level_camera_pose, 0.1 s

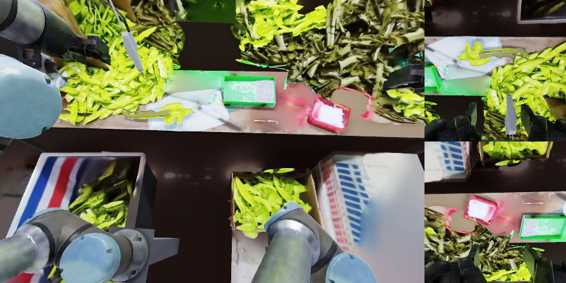R 389 331 284, 4 86 50, -100 0 8, 60. L -301 346 400, 6 88 48, -100 3 6, 59. Camera 763, -2 90 44, 100 3 0
R597583321504586550400500508060 L425586350506588548400503506059

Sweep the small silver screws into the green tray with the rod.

L415583335504587549400501506060
